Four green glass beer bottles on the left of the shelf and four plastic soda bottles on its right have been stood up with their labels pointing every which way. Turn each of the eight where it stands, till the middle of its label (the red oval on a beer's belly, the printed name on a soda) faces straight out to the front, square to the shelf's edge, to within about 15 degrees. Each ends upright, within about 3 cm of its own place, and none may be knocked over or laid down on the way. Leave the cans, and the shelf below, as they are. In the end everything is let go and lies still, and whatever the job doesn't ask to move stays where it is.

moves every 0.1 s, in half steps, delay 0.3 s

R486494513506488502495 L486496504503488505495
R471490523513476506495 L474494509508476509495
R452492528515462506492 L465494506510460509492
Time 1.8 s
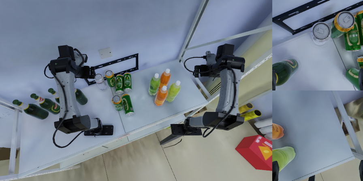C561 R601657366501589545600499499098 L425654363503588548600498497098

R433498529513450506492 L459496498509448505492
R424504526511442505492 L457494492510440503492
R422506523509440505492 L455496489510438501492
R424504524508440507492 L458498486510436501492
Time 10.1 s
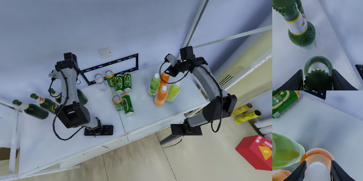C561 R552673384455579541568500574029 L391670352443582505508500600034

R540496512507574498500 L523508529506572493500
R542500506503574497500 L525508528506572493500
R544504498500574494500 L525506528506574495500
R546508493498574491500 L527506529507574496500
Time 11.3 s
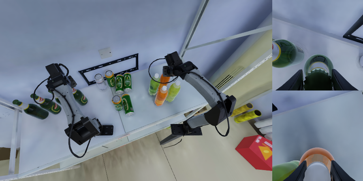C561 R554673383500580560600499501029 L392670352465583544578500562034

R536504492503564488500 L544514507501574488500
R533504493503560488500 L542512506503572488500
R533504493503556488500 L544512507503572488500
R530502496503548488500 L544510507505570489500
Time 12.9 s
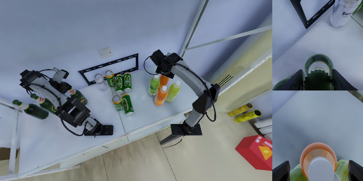C561 R552671381526584548590497457071 L393670352522583551591501459034

R454468472518468503500 L522510496496520491500
R455476468515470500500 L520510497496514491500
R461480470513474500500 L520510497497512489500
R469480472513478500500 L516510501498508491526
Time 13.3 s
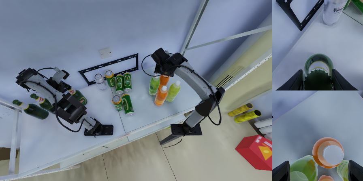C561 R546665378513583554597501475071 L393670352529583547584501446034

R479478477512482501500 L514510502500506492526
R485478481512486501500 L513506506502504492515
R490478485512488501500 L514502508506504493500
R493478490514492502500 L514500510506502493500
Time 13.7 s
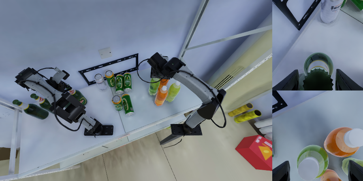C561 R537665372504583556600501491071 L393671351530584544582500443051

R496480493512494501500 L513500512508502494500
R502478499512498501500 L513500512508502494500
R504478499512498501500 L515500513508502494500
R503478497512498501500 L515500513509502492500
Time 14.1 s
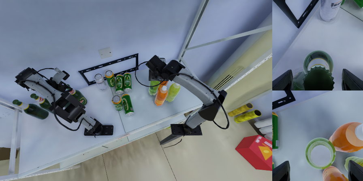C561 R533665368499583556600501500071 L393672351530585543582500443059

R500478494512496501500 L516500511509502492500
R502478494512498501500 L516500511509502492500
R507480498512500501500 L516500511509502492500
R512480503512502501500 L516498511509502492500
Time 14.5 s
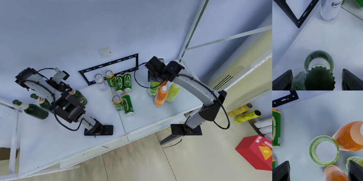C561 R532665367497583556600501503071 L392672351530585543582500443059

R513480506512504501500 L515498513509502492500
R513478506512504503500 L515496513508502494500
R513478506513504504500 L513494512508502494500
R513478506513504504500 L513494512508502494500
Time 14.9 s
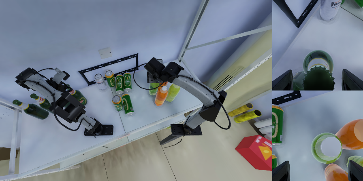C561 R530665366496583556600501505071 L393672351530585543582499443059

R513478506512504501500 L513494512508502494500
R512478508512504501500 L515494513508502494500
R512478508512504501500 L513494512508502494500
R512478508512504501500 L513496512508502494500
R512478508512504501500 L511494512508502494500
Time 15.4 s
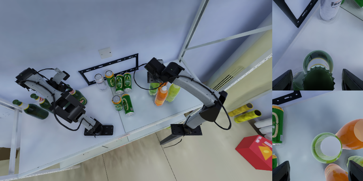C561 R531665365496583556600501505071 L393672351530585543582499443059

R512478508512504501500 L513494512508502494500
R512478508512504501500 L511494512508502494500
R512480508512504501500 L512494510508502494500
R510486507510504501500 L512494510508502494500
R507494506507504498500 L513496512508502494500
R505498506 L513496512508502494500
R505500506 L513496512508502494500
R505500506 L512494510508502494500
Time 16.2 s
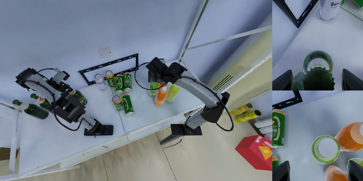C561 R532662366495581559600503505071 L393672351530585543582499443059

R503500505 L511494512508502494500
R503500505 L512494510508502494500
R503500505 L513494512508502494500
R503502505 L513494512508502494500
R503502505 L513494512508502494500
R503502505 L512494510508502494500
R501502504 L512494510508502494500
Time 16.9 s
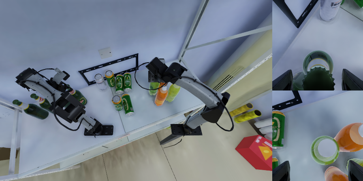C561 R532662366495580560600503505071 L393672351530585543582499443059

R501502504 L510496509506502495500
R501502502 L510496507506502495500
L508498507506502495500
R501502502 L508498507505500497500
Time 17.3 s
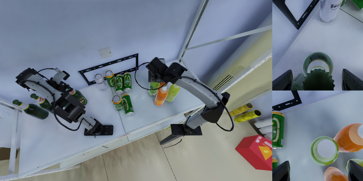C561 R532662366495580560600502504071 L393672352531584544582499443059

R501502502 L508498507
R501502502 L508496507
R501502502 L507494506
R501504502 L507494504
L507494504
L507494504
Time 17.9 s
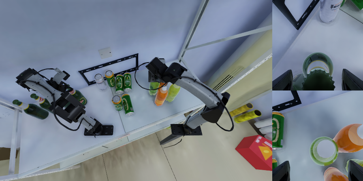C561 R532662366496580560600502504071 L393672352531584544582499443059

R499504502 L508494507
R520504502500516494500 L500490513509494498500
R541506503502532486500 L492488519513484498500
R535516510501544488495 L483494510508470502500
R518526518502552492495 L474498495500460506500
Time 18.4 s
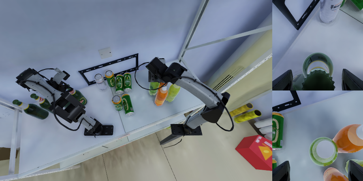C561 R532662366497579561600502504071 L393672352532584545582499443059

R511540526503552497492 L476496489498456508495
R513548533502552499492 L475494486498454506495
R517538528501542498492 L482498489499464504492
R513528520500530500492 L486498492499474504492
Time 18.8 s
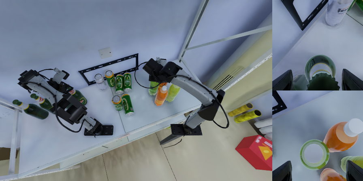C561 R535665368512579561599497485065 L392672353526583550588500453058

R505512512499516504492 L495498494500486500492
R494504507498506506492 L506498495499494496492
R494502505498502506492 L505498497501496498492
R494502505499502504492 L503496497501498498492
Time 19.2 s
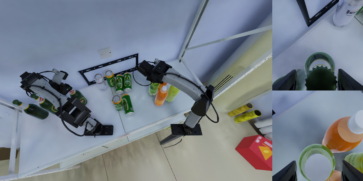C561 R535671371522578558595497469053 L392672351518583552594500467048

R495504503497500503492 L501496498502498501492
R495504503497500503492 L501496498502500501492
R486504506496490507492 L509494496503508497495
R475504507495480509492 L518492495504516493495
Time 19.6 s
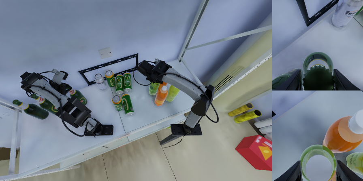C561 R535671372522578558595498468041 L392672351519583552595499468038

R471504508495466511492 L518492495504526493506
R469502506497454512492 L516490496504534493500
R470502502497444512492 L512494495502532494500
R467500499495440509495 L509496492499528498500
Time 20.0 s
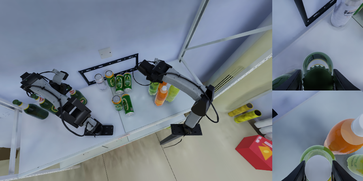C561 R534671373520578559596498471032 L393672351521583552593499464037

R466498496495436509506 L509494496501520496500
R466498494496434507500 L510492501504514493500
R467498491496434507500 L504494501501506496523
R468498489496432507500 L496498501500502500523
